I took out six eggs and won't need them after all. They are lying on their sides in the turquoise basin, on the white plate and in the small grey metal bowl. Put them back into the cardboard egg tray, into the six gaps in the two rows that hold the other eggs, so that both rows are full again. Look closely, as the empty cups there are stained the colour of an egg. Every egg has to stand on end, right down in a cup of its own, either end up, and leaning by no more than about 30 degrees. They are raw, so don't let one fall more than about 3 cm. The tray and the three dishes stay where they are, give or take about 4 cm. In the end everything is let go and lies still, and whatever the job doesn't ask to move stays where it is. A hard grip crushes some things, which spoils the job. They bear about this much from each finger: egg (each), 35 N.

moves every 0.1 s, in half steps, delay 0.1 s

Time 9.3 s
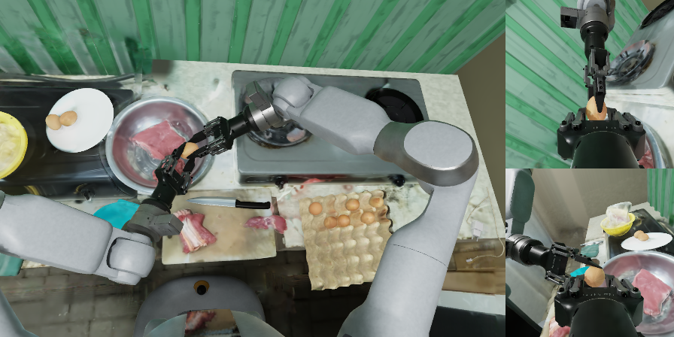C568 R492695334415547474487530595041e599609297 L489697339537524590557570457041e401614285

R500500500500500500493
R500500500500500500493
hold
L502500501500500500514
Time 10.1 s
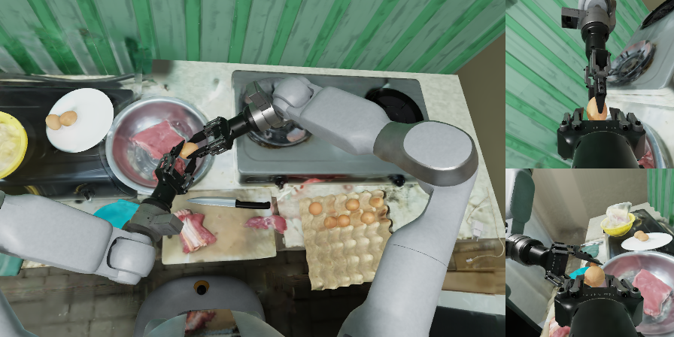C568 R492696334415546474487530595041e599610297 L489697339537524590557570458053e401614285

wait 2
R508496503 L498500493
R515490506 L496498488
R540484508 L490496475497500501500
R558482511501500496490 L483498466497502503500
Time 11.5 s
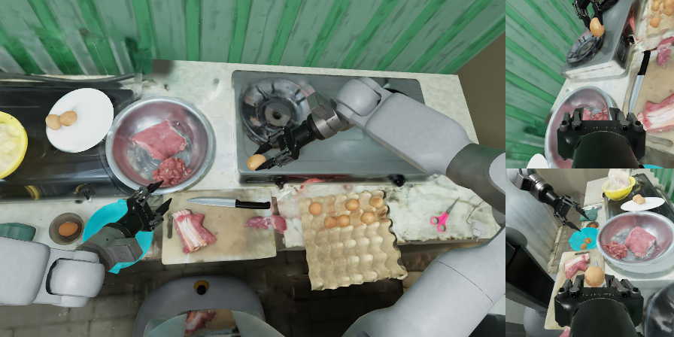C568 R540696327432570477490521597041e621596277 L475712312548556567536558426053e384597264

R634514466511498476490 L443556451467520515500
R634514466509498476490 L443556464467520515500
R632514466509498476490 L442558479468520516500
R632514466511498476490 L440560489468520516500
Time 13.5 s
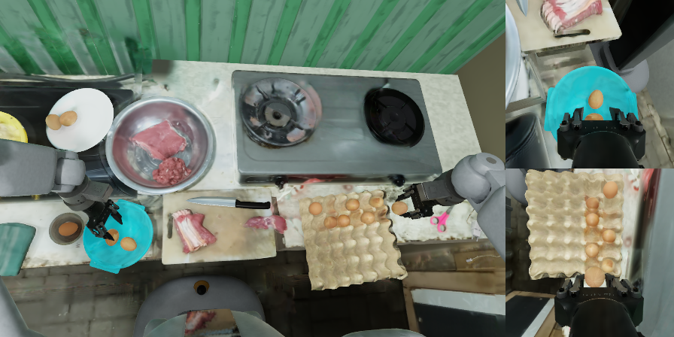C568 R648715304497600501486498599041e646602224 L437763291528590467475474407053e409603289

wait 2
R503522499 L504514495499508497500
R501544498 L508526490500516494500
R496566494 L512540485502526488500
R496576494 L514546484504534482500
R496576494 L514546484503528486500
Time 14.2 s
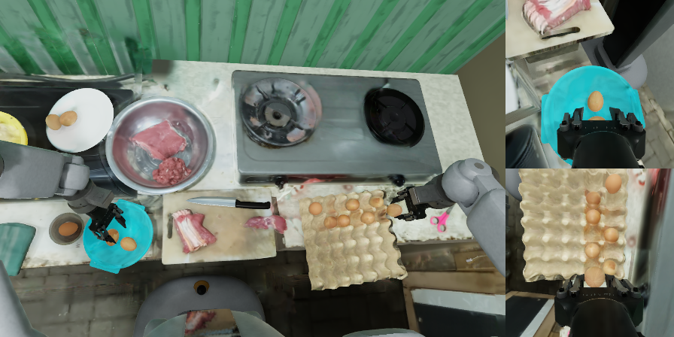C568 R648725303498600502485498599041e647608225 L439769289529589464460477411053e411609291

R496572492 L514544486502520490500
R502556494 L515538488502512494500
R505546491 L511536487
R506532496 L510526491
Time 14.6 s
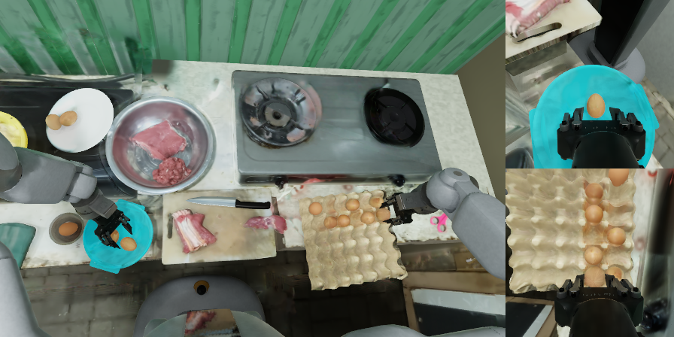C568 R647738303496600502486498599041e647611230 L442778286530587462448481417053e413617292

R506524496 L507520492
R503516499 L506514496
R500510500 L506510496
R500504500500502500514 L505506498500500500493
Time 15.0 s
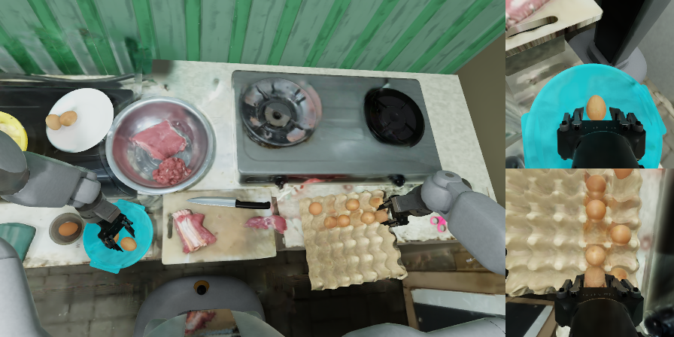C568 R647742302497600501486498599041e646609235 L443781285530588462448481417053e414620293

R502502501500502500510 L504504500500500500493
R502502501500500500507 L502502501500500500486
L502500501500500500486e511500504
L502500501500500500486e511498504
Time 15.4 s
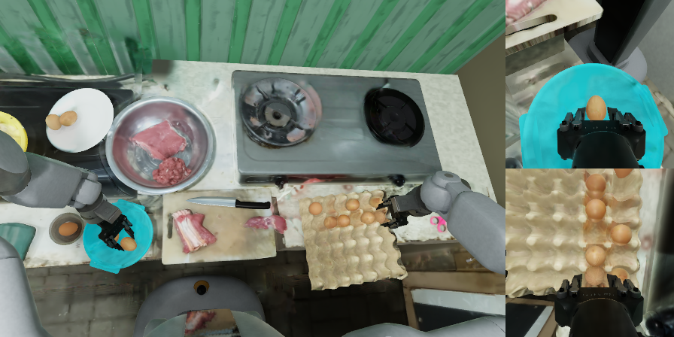C568 R647743302497600501486498599050e646609236 L444782284530588462448481417043e414621293

L502500501500502500486
L502500501500500500493
L502498501500500500493
L500500500500500500493
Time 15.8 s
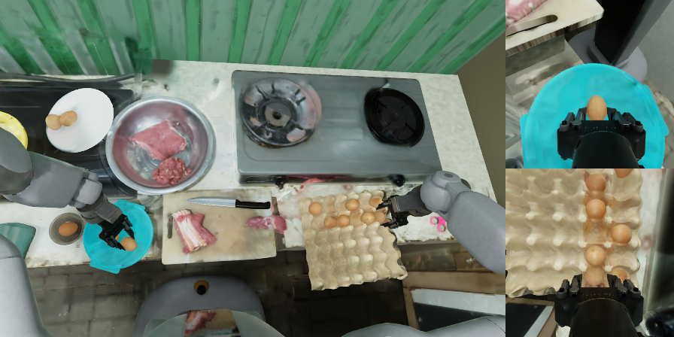C568 R648743302497600501486498599050e646609236 L444782284530588462448481417040e415621294

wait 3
R500490500 L500492500
R500480500 L497486501
R496456500 L495470507
R490436498 L493460506
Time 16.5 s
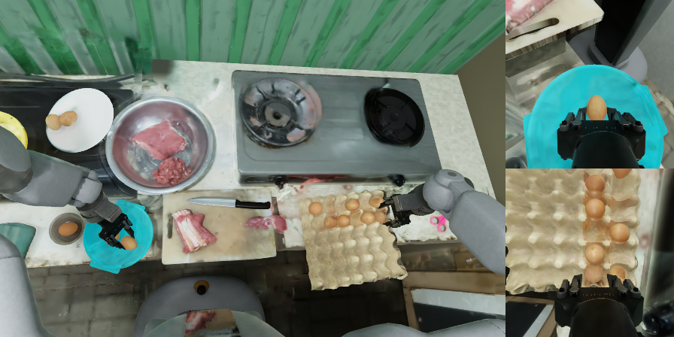C568 R648740302497600501486499599050e646611232 L444780285529588462448482417041e415619294

R476410506500502506500 L494444511
R465394508500504513500 L497436509501496498490
R446386519500504517506e500596447 L505432515508492495490
R429386525502504522506e500512494 L515434512512488492490
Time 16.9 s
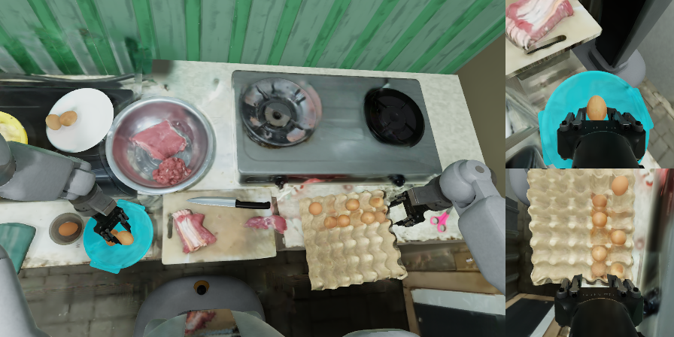C568 R645722300493600496487503599050e648623219 L443769288531588464449484416040e412609291

R421406522496502518506 L530434511517482487490
R404432522491502520500 L539436515523478485490
R389460523489502519500 L545436510526474482490
R381478527489502519500 L552436511527474480490e424464427
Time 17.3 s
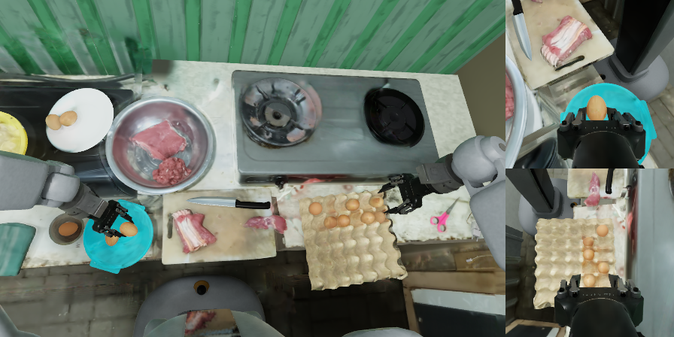C568 R626704306476597495490503599056e647614224 L449756294543589483461501408040e402596282

R376488524486502520500e466398598 L553436507527474480490e426476424
R374486528486502520500e459418600 L558436511527474480490
R379488528487502519500 L556436510527474480490
R374490530488502521500 L555436512527474480490
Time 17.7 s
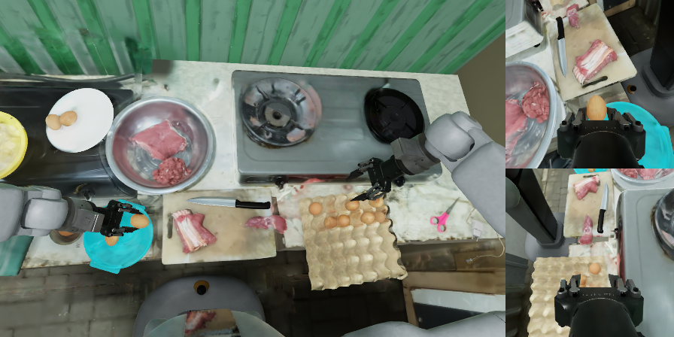C568 R599700313460591487491510599056e641596243 L458743299555583511481525405040e389591268

R369488532490502522500 L555436514527472480490
R370488533490502522500 L556436516528474481490
R370486533488502521500 L555436525528474481490
R370486533488502521500 L554436533527474480490e464550465
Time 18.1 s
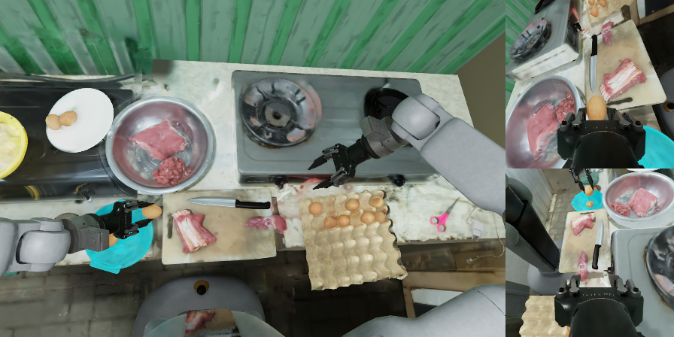C568 R572697320444581482491516598056e634594259 L468729305560570540505546411040e380595258

R370486535490502522500 L555436548527474480490e474558484
R370488533490504522500 L553434560528474481490
R370488533490504522500 L551436570528474481490
R368486534489502524500 L550438574528474481490
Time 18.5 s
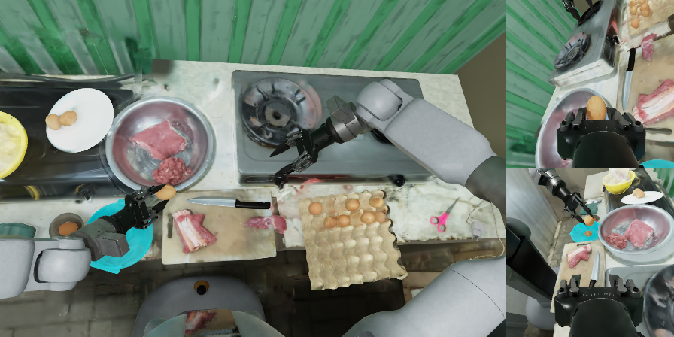C568 R545694327431569478490521597056e624597274 L477716317557551564528561426040e377605257

R368486534489502524500 L551438574528476481490
R367486536489504524500 L547440575528476483490
R382488531491502520500 L538452563523480485490
R396490528491502518500 L534458553519482488490
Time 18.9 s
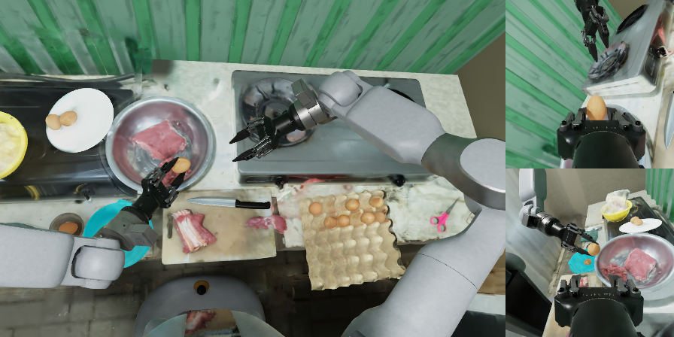C568 R518691334420554475488527596056e613603286 L486703332549529582549569446040e384617270

R428492520493502512500 L520472537514486492490e548518550
R453496512497502508500 L518480526510492495490e542502541
R480498508 L508492514
R493500502 L502496505
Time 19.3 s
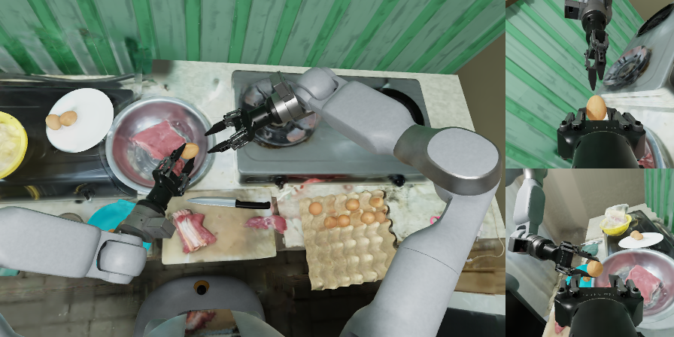C568 R504689337415547474487530595056e606608292 L490697339543519588556571457040e392621278

hold
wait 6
R490506498
R480512497
R470516493
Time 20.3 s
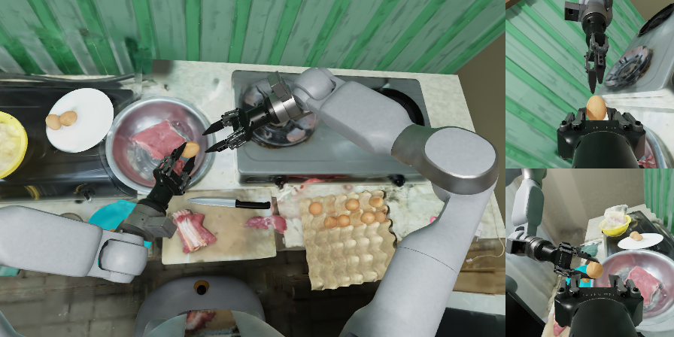C568 R502690338415546475488529595056e605609293 L490697339543519588556571458040e393622279

R469518493
R468518488
R471516487
R477512487
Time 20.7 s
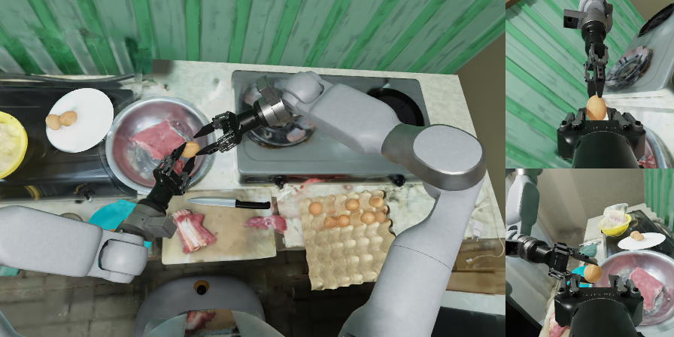C568 R497694337415547475488529595056e602611295 L490697339543519588556571458040e393622279

R481510489
R486506493
R490504492
R493502495500498500493
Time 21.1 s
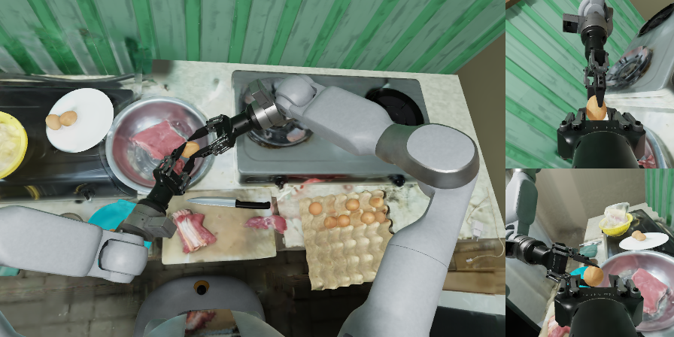C568 R493695336415547475488529595056e600611296 L490697339543519588556571458040e393622279

R496502494500498500493
R497502497500498500486
R499500497500500500486
R501500498500500500486
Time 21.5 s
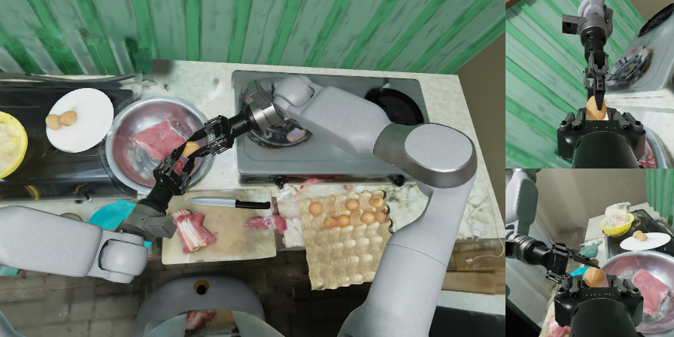C568 R493696335415547474487530595045e600612296 L490697339543519588556571458040e393622279

R501500498500500500486
R501500498500500500486
R501500498500500500493
R501500498500500500493 L500500500500500500514
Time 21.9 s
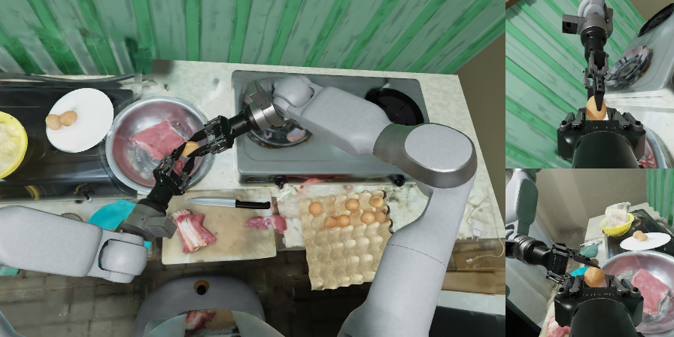C568 R492696335415547474487530595041e600612296 L490697339543519588556571458040e393622279

R500500500500500500493 L499500502500500500514
L500500500500500500512
hold
hold
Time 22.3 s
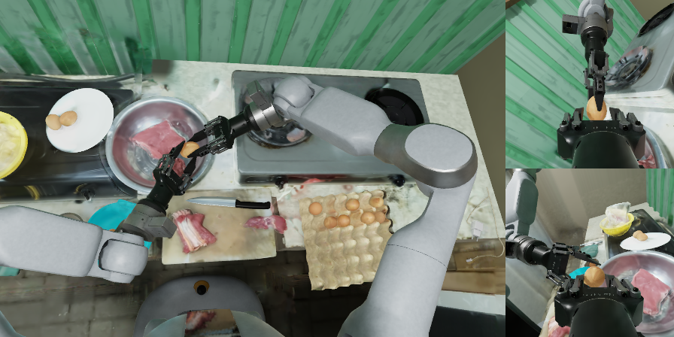C568 R493696335415547474487530595041e600612296 L490697339543519588557571458053e393622279

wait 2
R508496503 L498500495
R515492506 L495498490
R536486507 L487500478
R553484511501500496490 L479500469498498499500
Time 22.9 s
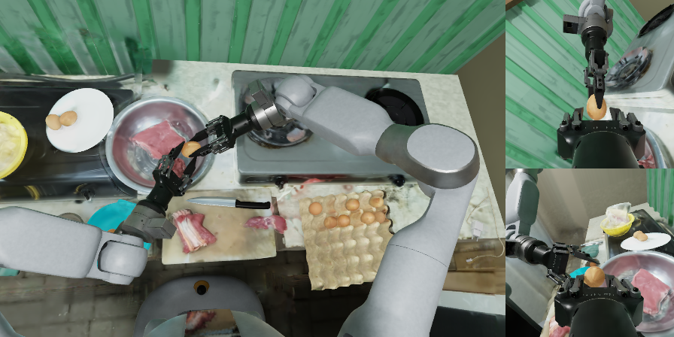C568 R494695335415546474487530595041e601611295 L489697338543519588557571458054e392622278

R583488507504500489490 L468510454492494497500e488496487
R601492499506498485490 L459516444488490498500e485502484
R618504486508498479490 L447530436484484496500
R627516479512496474490 L441538434481480495500
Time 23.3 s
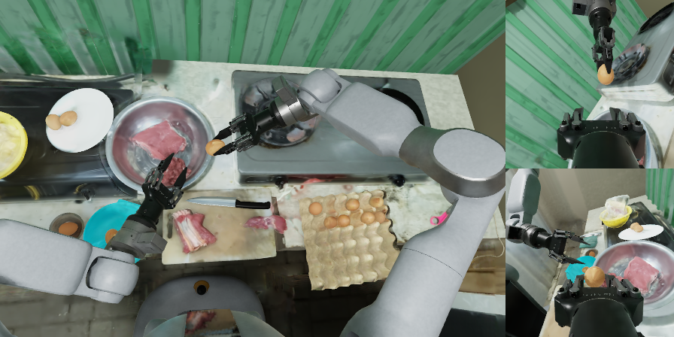C568 R512693336420554475488527595041e609605290 L482698329538522590560568458054e389622275

R632518472512496474490 L435552427474476495500
R630516471510496474490 L433552428475474493500
R633516470510496474490 L432556426475474493500
R632516472512498474490e551474436 L429556427472474494500
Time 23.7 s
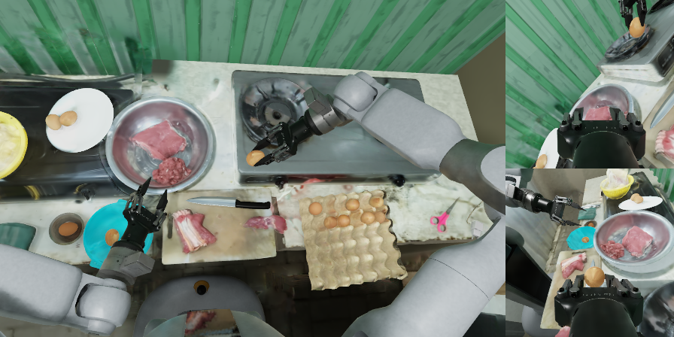C568 R539697331433571477490521597041e619597279 L468708314523535591570559459054e383628268

R633518470512498474490 L428554429472474494500
R628518471510498474490 L428552429475474493500
R628516471510496472490 L433556433475472493500e484504475
R630516471512496474490 L436558436474472495500
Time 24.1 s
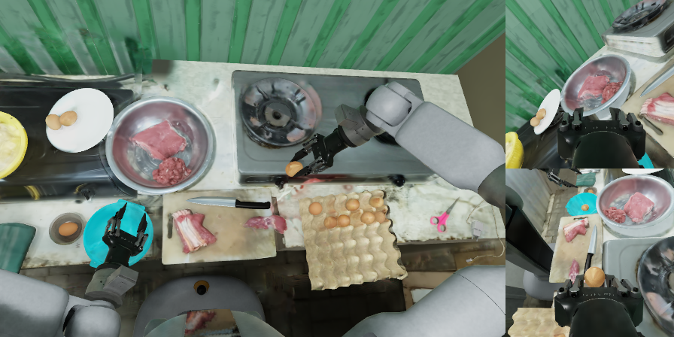C568 R566701325449584483490514598041e628593267 L453720299509550586580547464054e379631261

R630516471512498474490e542500428 L447560446474472495500
R630518471512498474490 L452566450474470495500
R626516470512498474490 L464568463475470493500
R628518471512496474490 L471572470474470495500
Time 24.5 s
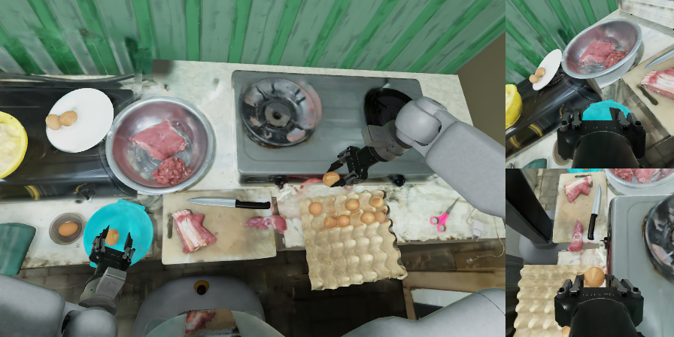C568 R594704320468594490490507599041e636592253 L442734287494567574589537474054e379631262

R623524473511496476490 L476572478474472495500
R619530473510498478490 L477574481475472493500e527498536
R605550481509498480490 L476572489479472494500e527496536
R592568487509498482490 L478570496481476495500
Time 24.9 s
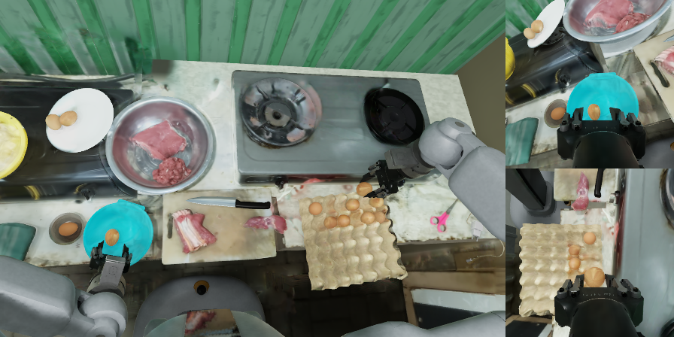C568 R620710315486599497488501599041e642595241 L437749279483581557595528488054e384632269

R574580489505500487490 L480560501484482496500
R558586492502500490490 L482552504490486498500e521496525
R541566494501500492490 L485538505494492500500e532492535
R527544497 L490524509
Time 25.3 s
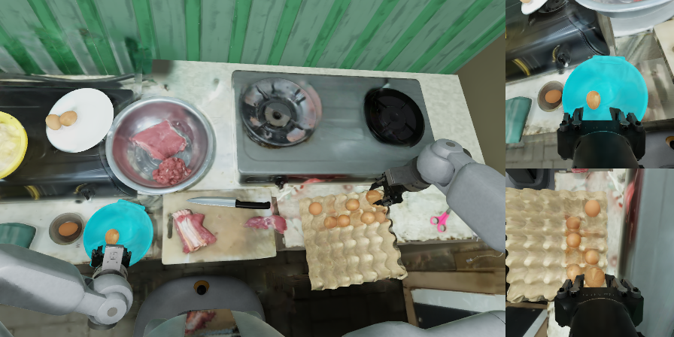C568 R633725314495600501486498599041e643599241 L434761277479587546597525497054e387633272

R512518502 L492512505
R506506500 L496506500e509494510
Le509494510
hold
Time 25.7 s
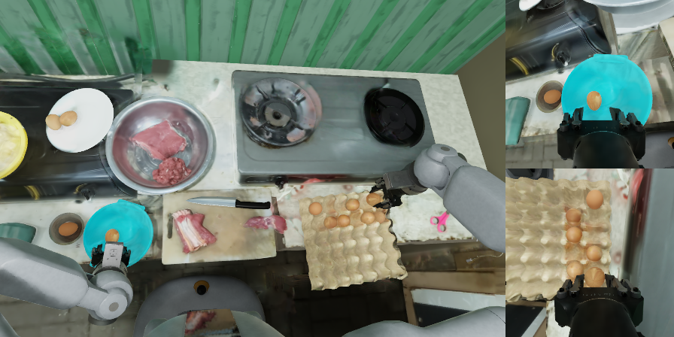C568 R635729313496600501486499599041e642600243 L433763278479587545597525497054e390632275

hold
hold
R501512503503500499490 L494524511501496498500
R502526501504500500490 L488546521503494499500
R501536496504500500490 L482560532504494501500e541522532
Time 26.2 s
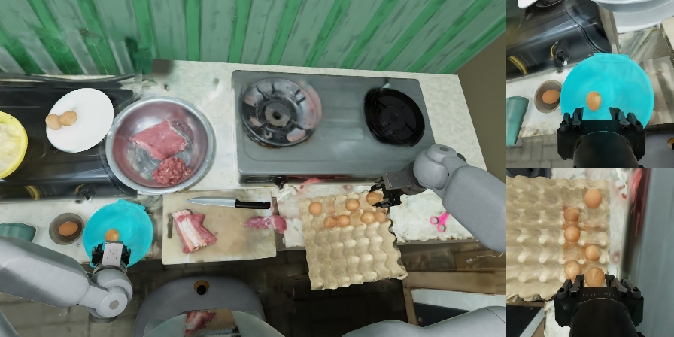C568 R635730314496600503486497599041e642601243 L432766279479587545597524498054e391633276

R501540496506500500490 L481566535504494501500e564516551
R501540496 L481552535
R500540494 L481538527
R503530499 L488526515
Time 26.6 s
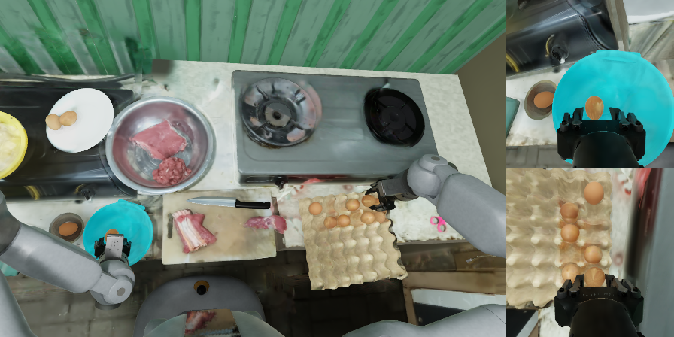C568 R635737314496600506486493599041e643603245 L430777285477586546597524502054e400636283

R503522499 L493520512
R502514501 L493514506
R501512498 L496510505
R500506500500500500514 L497506501500500500493
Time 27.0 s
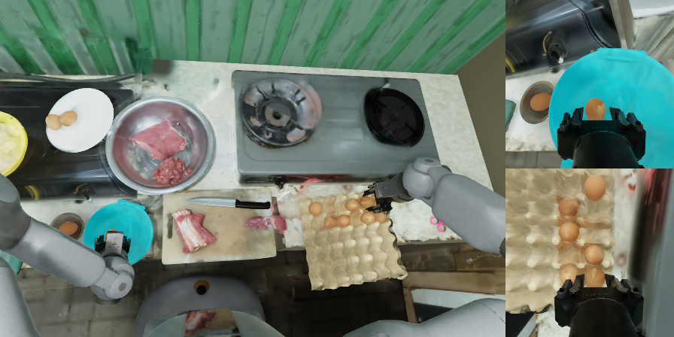C568 R636742314496600506486494599041e642604248 L428781287477586546597525502054e404637285

R500504500500500500509 L499504502500500500493
R499502502500500500506 L498502499500500500486
L499502497500500500486
L499502497500500500486
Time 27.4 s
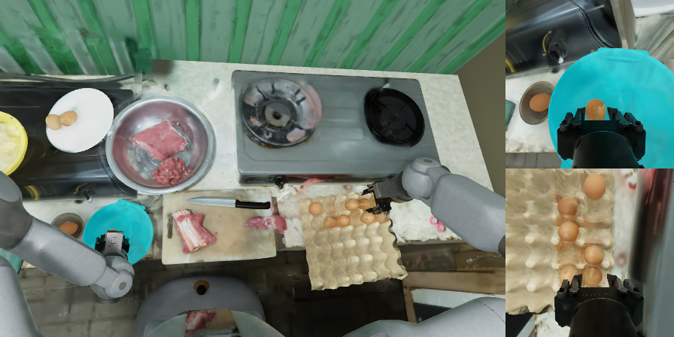C568 R636742314497600506486494599050e641604249 L428781288477586546597525502043e405637286

L501502498500500500486
L501502498500500500493
L501500498500500500493
L501500498500502500493
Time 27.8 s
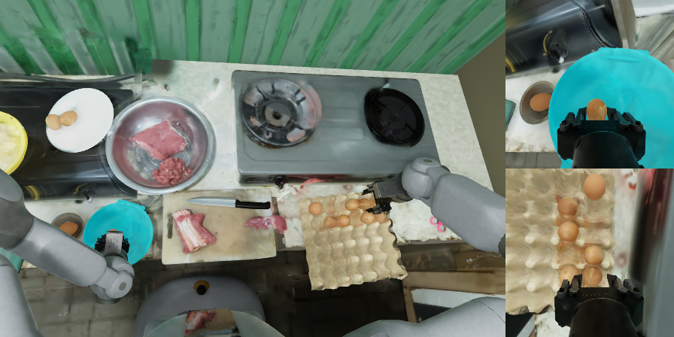C568 R636742314497600506486494599050e641604249 L428781288477585547597525503040e405637286

hold
hold
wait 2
R500490500 L501494498
R500480500 L501488496
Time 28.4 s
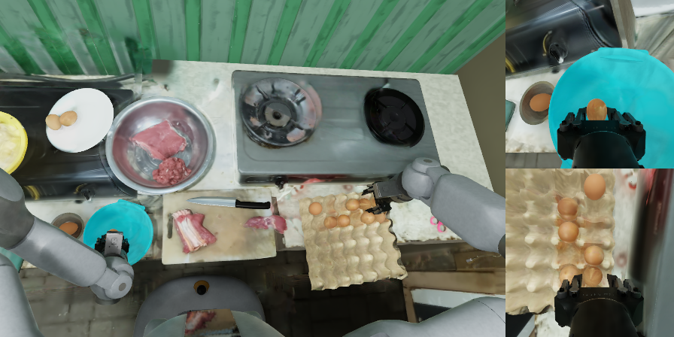C568 R636742314497600506486494599050e642604248 L428781288477585547597525502040e406637286

R496454499 L505472493
R493436495497500501500 L505458493
R482410502497502508500 L508442490e476464491
R473392503498502510500 L509432488e469460486
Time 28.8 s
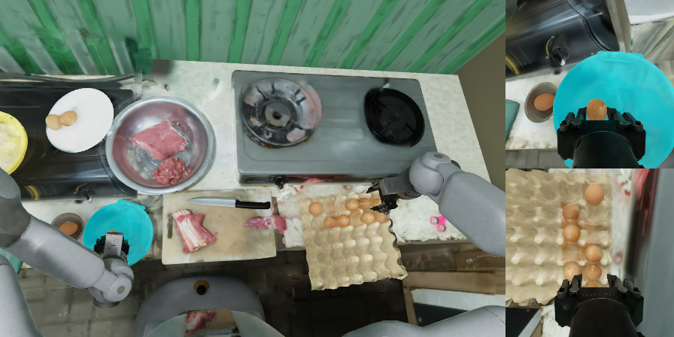C568 R635732313496600504487495599050e643602242 L429775286477585547597525501040e405633287

R453384506497502514507 L518420496504502500490
R438388507494502517507 L528412506506508500490
R418410514492502521506 L530406511508512503490
R401428521492502523500 L535402519509514503490e491450495
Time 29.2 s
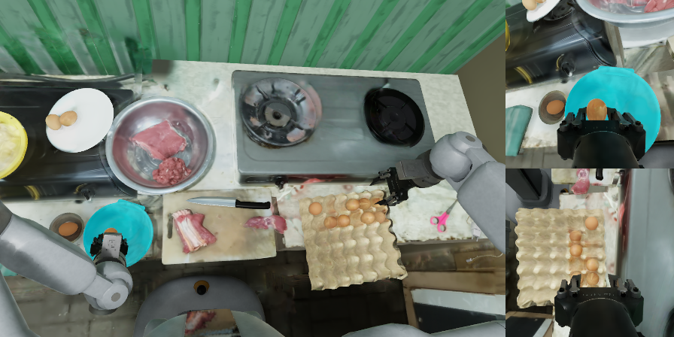C568 R625710314484599500490499599055e644599236 L432759286478584550597526499040e402623286

R385456522489500524500 L542400526513516505490e492454493
R376474524487502523500 L544400531515516506490
R370484522487502525500 L554406537515522506490
R370484524487502525500 L561412544517524506490
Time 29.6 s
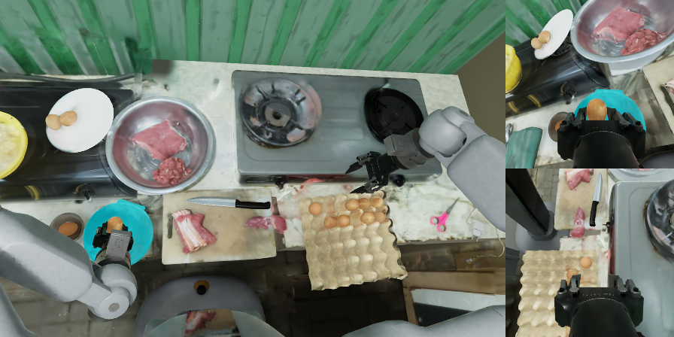C568 R600701319466594492491505599056e639593246 L439740293481578560594531490040e404613287

R371486525487502523500 L567424550523526508490
R369484526487502523500 L573430557524530509490
R367484525487502525500 L574438559524532511490e559480524
R369486526487504525500 L575440564526534510490e612452533
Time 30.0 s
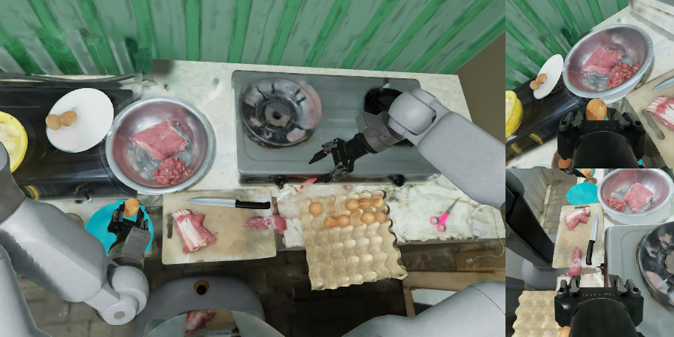C568 R572698324448584485491512599056e632592261 L452725305490567574588540476040e417605293

R371486527487504525500 L577444563526532510490
R369486526487502525500 L575440568527534512490
R367484525489502524500 L573440568527534512490
R367484525489502524500 L569442566527532512490e602452489
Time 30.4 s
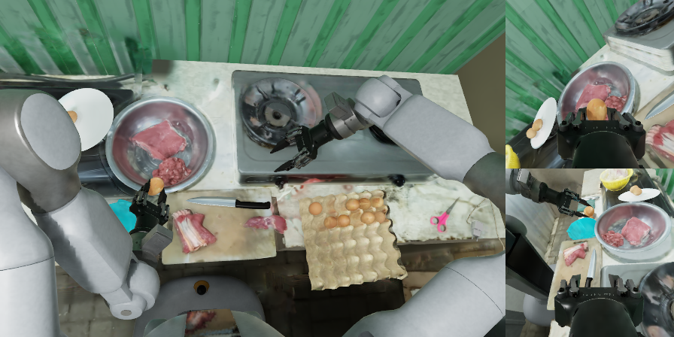C568 R545694330433571479491520598056e623596275 L468713319505552585578552464040e443594297

R367484525487502525500 L572442565527532512490e557464489
R366486527487502525500 L570442564528530510490
R380488524489502524500 L555450554523524508490
R394488521490502522500 L547458547519520507490e465494498
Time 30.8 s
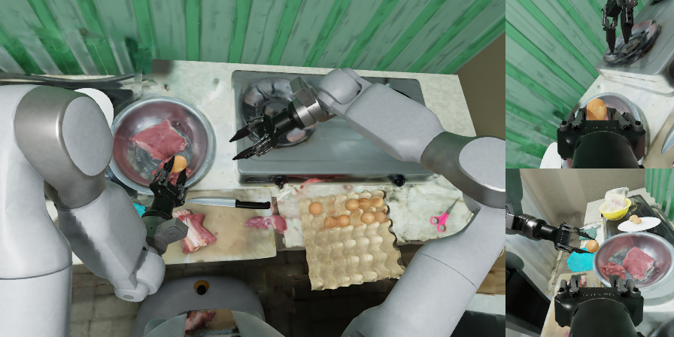C568 R517691335421556475489527596056e613603287 L483702332522538590564564458040e453588295

R429494514493502514500 L533470531513514505490e449504500
R452496510495500509500 L519478524510506502490
R479498505 L511490510504504500490
R493500502 L506494507e481504499
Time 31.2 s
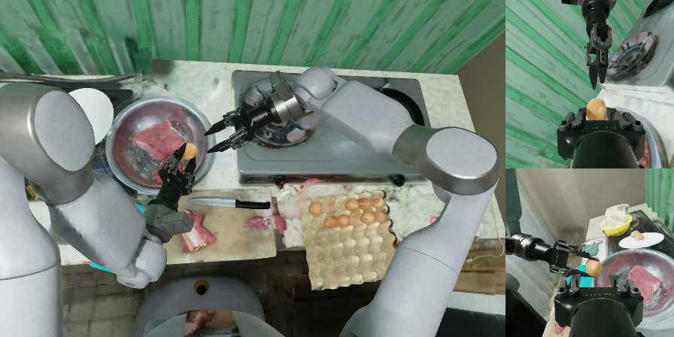C568 R504689338415546474487530594056e606609293 L489697338529531591557570458040e448587295

L501496503e480504501
L499496502
L502496501
L502496501
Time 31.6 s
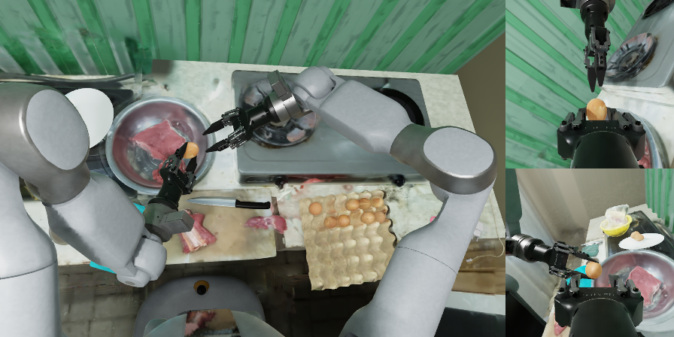C568 R503689338415546473487530594056e605609293 L490697338530531590557570457040e446588295

L502496501
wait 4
R491504497
R481510493
R472514490
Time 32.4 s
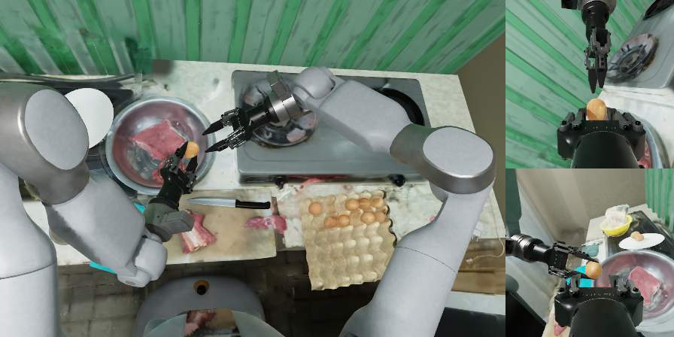C568 R502690338415546474487530595056e605609293 L490696338530530591557570458040e446588295

R469514486
R471514485
R473516486
R476514489
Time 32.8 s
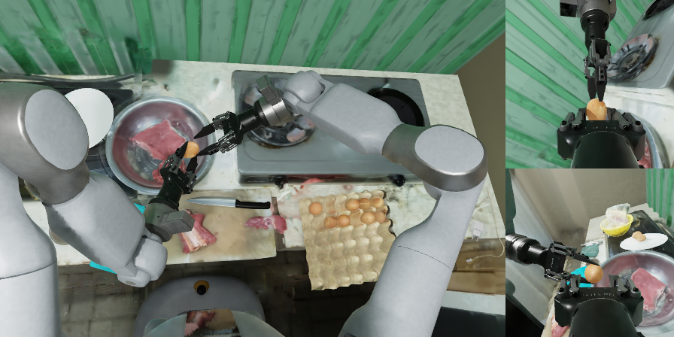C568 R497693336415546474487530595056e603611295 L490696338530530591557570458040e446588295

R480510491
R488506493
R491504495
R493502495500500500493
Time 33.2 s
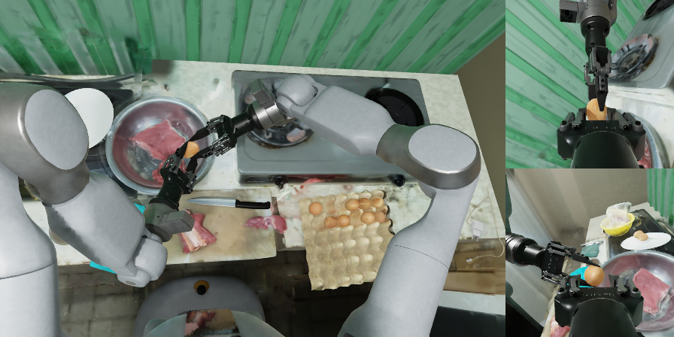C568 R494695335415546473487530594056e601612296 L490696338530530591557570458040e446588295

R495500496500500500493
R497500497500500500486
R498500499502500501486
R498500499500500500486
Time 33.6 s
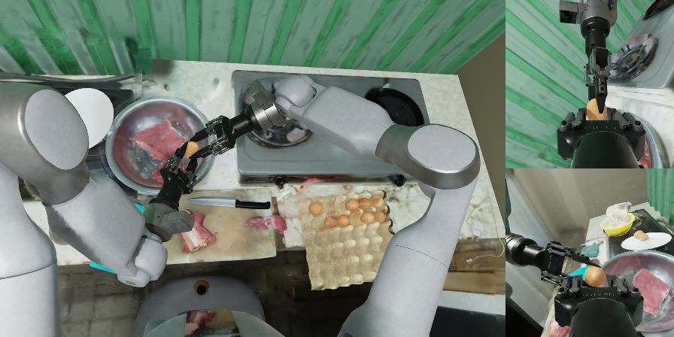C568 R493695334415546474487530594045e601612296 L490696338530530591557570458040e446588295

R499500497500500500486
R501500498500500500486
R501500498500500500493
R500500500500500500493
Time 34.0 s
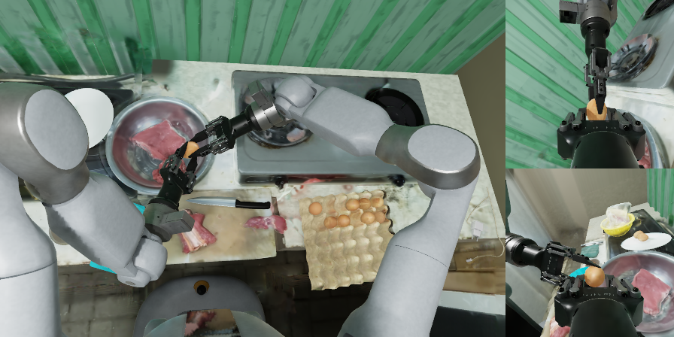C568 R493695334415546474487530595040e601612296 L490696338530530591557570458040e446588295

R500500500500500500493
L500500500500500500515
L500500500500500500515
L500500500500500500512
